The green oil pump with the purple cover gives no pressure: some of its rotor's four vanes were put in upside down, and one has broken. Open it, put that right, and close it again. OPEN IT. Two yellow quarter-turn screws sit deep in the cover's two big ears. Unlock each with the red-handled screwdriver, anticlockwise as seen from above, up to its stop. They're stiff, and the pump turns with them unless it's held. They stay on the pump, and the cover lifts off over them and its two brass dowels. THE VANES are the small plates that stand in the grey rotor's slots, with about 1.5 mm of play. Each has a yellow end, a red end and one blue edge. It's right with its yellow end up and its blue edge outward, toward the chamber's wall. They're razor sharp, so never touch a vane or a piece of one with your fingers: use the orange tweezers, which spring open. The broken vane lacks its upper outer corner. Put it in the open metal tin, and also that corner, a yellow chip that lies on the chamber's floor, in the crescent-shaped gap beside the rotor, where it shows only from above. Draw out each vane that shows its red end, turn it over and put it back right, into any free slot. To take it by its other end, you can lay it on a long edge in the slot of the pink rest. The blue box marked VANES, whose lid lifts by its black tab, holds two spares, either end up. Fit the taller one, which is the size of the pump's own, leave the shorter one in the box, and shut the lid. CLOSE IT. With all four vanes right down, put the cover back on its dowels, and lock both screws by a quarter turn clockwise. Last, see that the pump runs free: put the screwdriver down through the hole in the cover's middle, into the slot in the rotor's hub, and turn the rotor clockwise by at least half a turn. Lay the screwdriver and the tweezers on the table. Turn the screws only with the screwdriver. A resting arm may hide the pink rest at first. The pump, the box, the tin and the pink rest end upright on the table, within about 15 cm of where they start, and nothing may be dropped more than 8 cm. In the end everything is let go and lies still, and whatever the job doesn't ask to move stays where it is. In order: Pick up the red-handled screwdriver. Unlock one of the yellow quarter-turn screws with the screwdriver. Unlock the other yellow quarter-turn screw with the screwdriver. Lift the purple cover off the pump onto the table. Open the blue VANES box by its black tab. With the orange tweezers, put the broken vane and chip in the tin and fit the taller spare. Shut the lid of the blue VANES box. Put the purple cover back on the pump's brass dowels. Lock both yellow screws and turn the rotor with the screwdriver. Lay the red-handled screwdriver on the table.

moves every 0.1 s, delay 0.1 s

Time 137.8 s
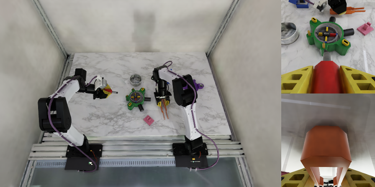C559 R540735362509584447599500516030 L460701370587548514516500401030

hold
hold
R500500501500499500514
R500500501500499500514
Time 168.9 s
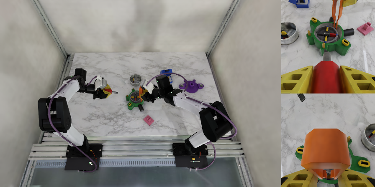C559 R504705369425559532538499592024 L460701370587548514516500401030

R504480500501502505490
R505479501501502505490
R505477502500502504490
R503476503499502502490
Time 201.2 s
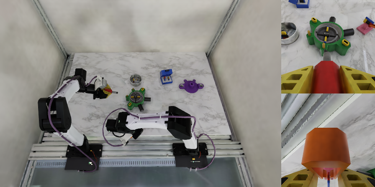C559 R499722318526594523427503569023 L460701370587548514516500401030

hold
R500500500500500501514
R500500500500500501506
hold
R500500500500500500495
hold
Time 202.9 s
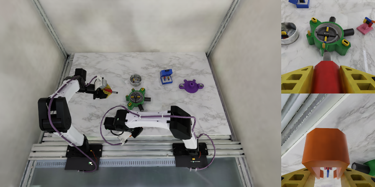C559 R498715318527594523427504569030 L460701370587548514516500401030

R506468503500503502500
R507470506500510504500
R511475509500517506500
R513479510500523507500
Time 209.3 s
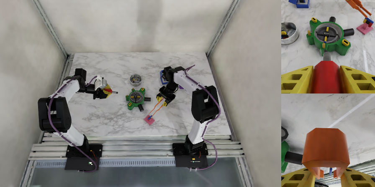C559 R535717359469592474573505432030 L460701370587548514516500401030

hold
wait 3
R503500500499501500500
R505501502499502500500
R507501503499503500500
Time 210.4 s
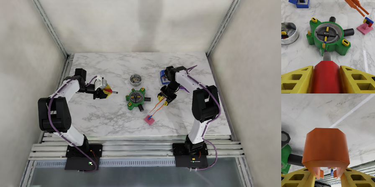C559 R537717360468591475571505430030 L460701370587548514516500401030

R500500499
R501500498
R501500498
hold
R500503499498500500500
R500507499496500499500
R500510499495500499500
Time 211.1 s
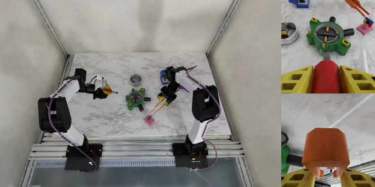C559 R537718359468591474571504429030 L460701370587548514516500401030

R500512498494500498500
R500506499497500499500
R500505499497500499500
R500505500
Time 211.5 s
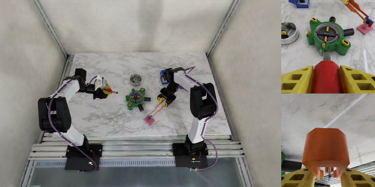C559 R537721359469590469571500429030 L460701370587548514516500401030

R500506499497500499500
R500507499496500499500
R500508499496500499500
R500507500496500499500
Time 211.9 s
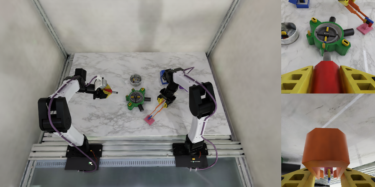C559 R537724358470589466571496429030 L460701370587548514516500401030

R500504500
hold
R500498502
R500498502
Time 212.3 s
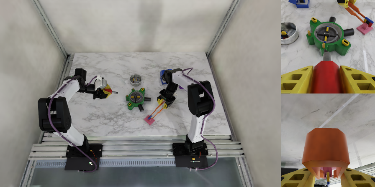C559 R537726358471589464570494429030 L460701370587548514516500401030

R500498502
R499498502
R499498502
R499498501
R500498499
R500499498
R500499498
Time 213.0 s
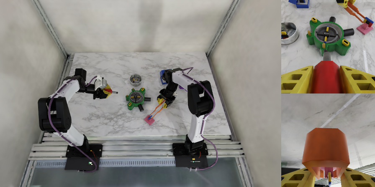C559 R537725359471589465570495429030 L460701370587548514516500401030

R500499498
R500499498
hold
hold
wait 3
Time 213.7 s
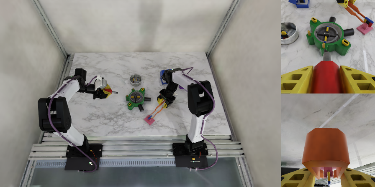C559 R537725358471589464570494429030 L460701370587548514516500401030

R500499500500500500470
R500499500500500500470
R500500500501499500478
R500500500501499500477
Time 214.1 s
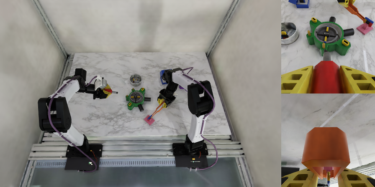C559 R537725358471589464570494429023 L460701370587548514516500401030

R500500500500500500477
R499493500
R499486499
R499481499
R499477498
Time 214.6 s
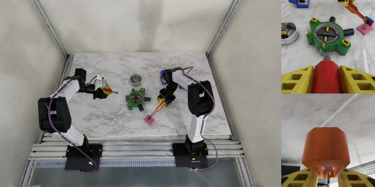C559 R537723359471588464570494429023 L460701370587548514516500401030

R500479498
R500480497
R501482496
R500481497
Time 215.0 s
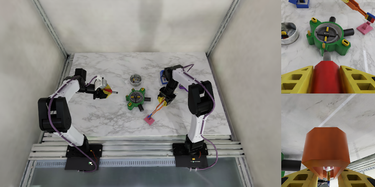C559 R537720359471588462570493429023 L460701370587548514516500401030

R500472499503499500490
R499463499504499500490
R498459502510494498490
R497458503514489495490
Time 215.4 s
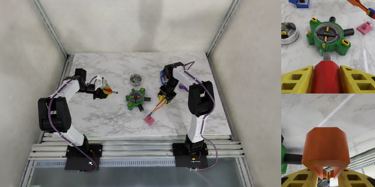C559 R537713360471589464571494429023 L460701370587548514516500401030

R496463504518485492490
R496468506520483490490
R498473508521483489490
R499474511523483489490
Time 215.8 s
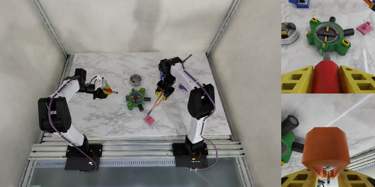C559 R532704362481595474580500440023 L460701370587548514516500401030

R498473514525483490490
R497472516526483490490
R494471519528484491490
R492471522529484492490
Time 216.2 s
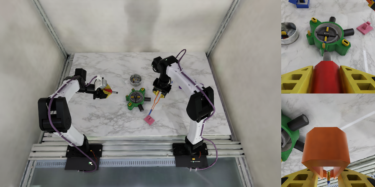C559 R529699363493599488589501455023 L460701370587548514516500401030

R489471525530485493490
R486469529532485494490
R483468530534486495490
R481466531535486496490
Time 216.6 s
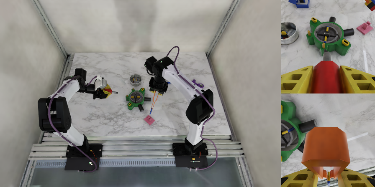C559 R525695366501600506596500470023 L460701370587548514516500401030

R479464530536487497490
R478464530537488498490
R476465529537489498490
R476466527537490499490
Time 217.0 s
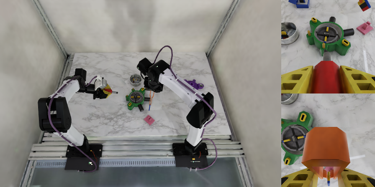C559 R519689369503595530599501486024 L460701370587548514516500401030

R474469525537492499490
R473469523538493501490
R472469520539494502490
R472468518539495504490
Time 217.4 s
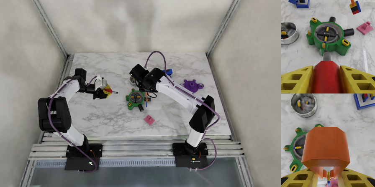C559 R511688370503586551600498498024 L460701370587548514516500401030

R471467514540497507490
R470465511541498509490
R471467506541499511490
R471468503541500512490
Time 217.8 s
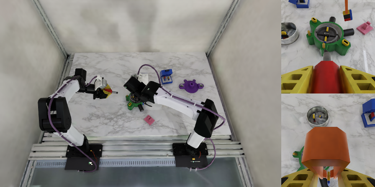C559 R503689367498570572600495508024 L460701370587548514516500401030

R479475506534502513490
R486478510526504513490
R492479512520505514490
R494479511517505513490
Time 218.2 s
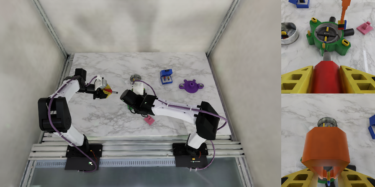C559 R498693366494556583599496511024 L460701370587548514516500401030

R496482509515505511490
R495483507513504509490
R494484505511503508490
R493487503510502507490
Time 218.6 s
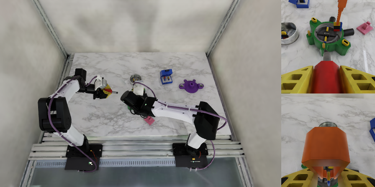C559 R498693367493552585600498510024 L460701370587548514516500401030

R493491502509502506490
R494493502508502505490
R495492504508503505490
R496491505508503505490
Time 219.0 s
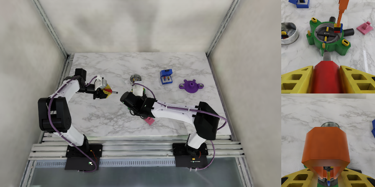C559 R497693366492552585599498511024 L460701370587548514516500401030

R496491505508503505490
R496491505508503505490
R496491505508503505490
R496491505508503505490
R496492504507503504490
R496492504506502504490
